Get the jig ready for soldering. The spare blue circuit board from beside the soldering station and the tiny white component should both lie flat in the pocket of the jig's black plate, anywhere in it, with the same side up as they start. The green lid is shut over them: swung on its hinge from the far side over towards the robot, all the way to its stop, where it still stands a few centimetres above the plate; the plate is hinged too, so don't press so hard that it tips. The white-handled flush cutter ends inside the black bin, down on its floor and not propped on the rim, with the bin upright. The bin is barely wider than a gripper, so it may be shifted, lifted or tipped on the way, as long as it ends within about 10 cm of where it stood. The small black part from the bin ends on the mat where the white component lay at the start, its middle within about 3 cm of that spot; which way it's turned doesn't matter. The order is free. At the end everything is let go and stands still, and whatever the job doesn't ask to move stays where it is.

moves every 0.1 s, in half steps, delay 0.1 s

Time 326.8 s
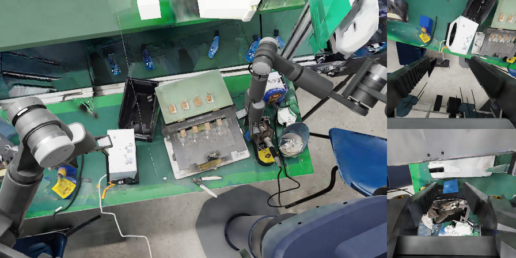C575 R552796321504595471477530593049e625734327 L437713280500600496592501539074e401682236

R499506498
R501506498
R501504498
R499504498
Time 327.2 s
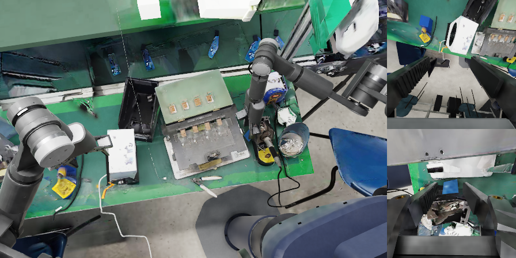C575 R552797321504595471477529593049e625734327 L437713280500600496592501539074e401682236

R499504498
R501504498
R502504499
R499506498
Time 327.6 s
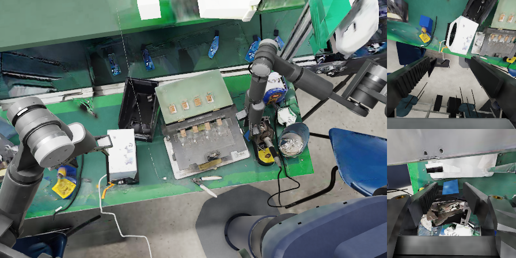C575 R553797321504596471477529593049e625735327 L437713280500600496592501539074e401682236

R499506498
R501504498
R499504498
R499504498
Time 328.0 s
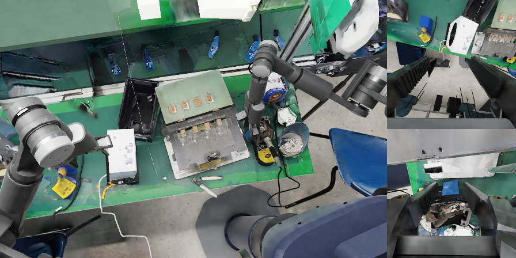C575 R552798320504596471477529593049e626735327 L437713280500600496592501539074e401682236

R499504498
R502504499
R502504499
R499506498
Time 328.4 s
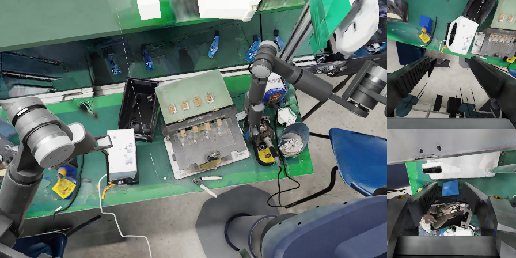C575 R553799320504596471477529593049e626736326 L437713280500600496592501539074e401682236

R499506498
R501504498
R501504498
R499504498
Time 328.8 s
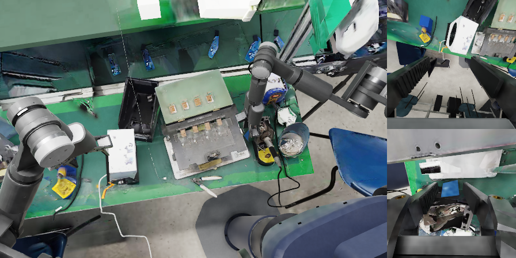C575 R553800320504596471477529593049e626736326 L437713280500600496592501539074e401682236

R499504498
R499504498
R501504498
R502506499
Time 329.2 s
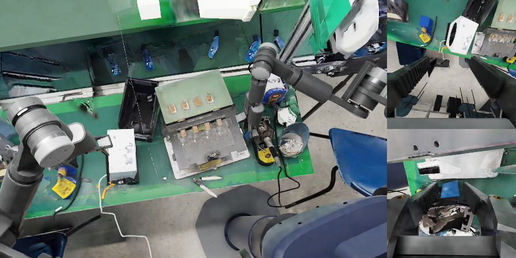C575 R553801320504596471477529593049e626736326 L437713280500600496592501539074e401682236

R499506498
R499504498
R501504498
R501504498
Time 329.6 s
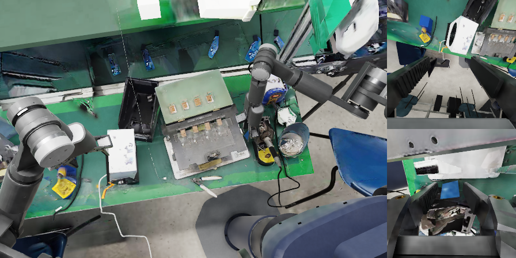C575 R553802319504596471477529593049e626737326 L437713280500600496592501539074e401682236

R499504498
R500504500
R499506498
R499504498
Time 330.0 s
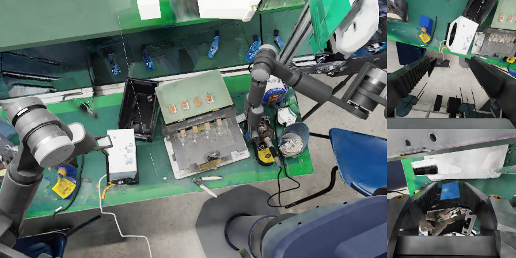C575 R553802319503596471477529593049e626737325 L437713280500600496592501539074e401682236

hold
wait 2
R500500500500500500495
R500500500500500500495
R500500500500500500495
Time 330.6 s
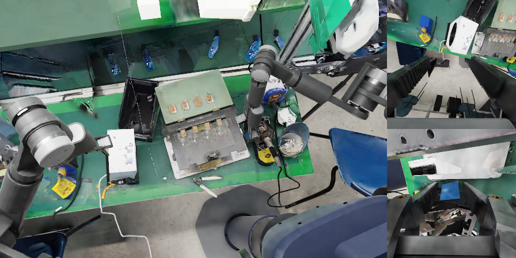C575 R553803319504596471477529593046e626737325 L437713280500600496592501539074e401682236

hold
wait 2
R500500500500500500495
R500500500500500500495
R500500500500500500494
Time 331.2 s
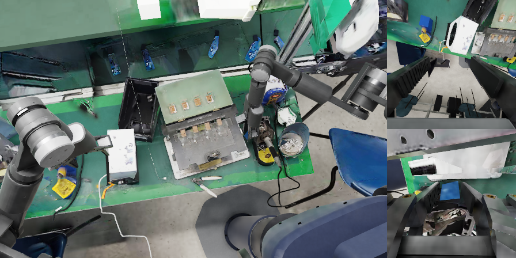C575 R553803319504596471477529593041e626737325 L437713280500600496592501539074e401682236

hold
hold
hold
R500500500500500500495
R500500500500500500495
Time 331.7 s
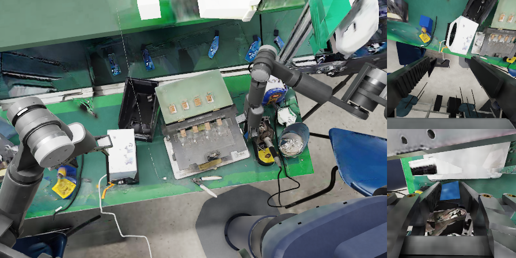C575 R553803319504596471477529593037e626737325 L437713280500600496592501539074e401682236

R500500500500500500490
R500500500500500500495
R500500500500500500495
R500500500500500500495
